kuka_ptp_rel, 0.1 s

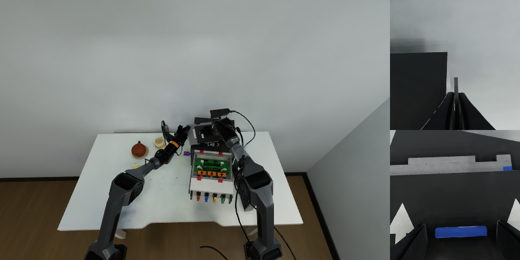R joints 27 121 -119 -9 57 9, 544 -155 215, 54 7 -84, 13 -99 1, 64. L joints -17 136 -97 10 -37 -101, 587 -19 195, 84 -54 0, 0 0 100, 3. Camera -51 -34 945, 64 -2 -77, -3 -100 1

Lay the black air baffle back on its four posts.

R: PTP_REL {A1 0.07, A2 -0.10, A3 0.31, A4 -0.27, A5 -0.26, A6 0.19}
R: GRIP(51.9)
L: GRIP(0.0)
